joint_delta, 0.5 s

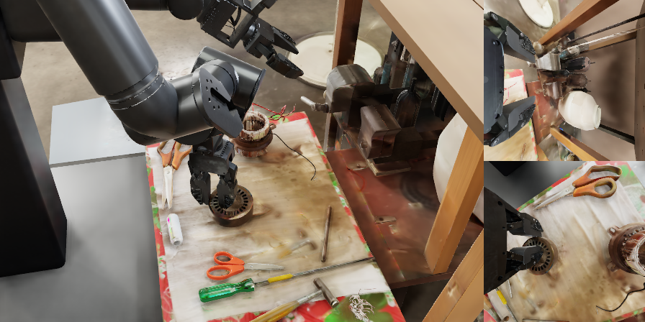R joints -27 -11 73 -80 -42 76 -17, 212 -29 31, 1 -1 -100, 88 -47 1, 22. L joints 10 11 -3 -101 7 29 -4, 478 232 183, 81 -11 -58, -14 -99 -1, 82. Camera 102 -855 923, 15 72 -68, 98 -20 0

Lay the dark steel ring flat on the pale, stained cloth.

R497500500497498499503478
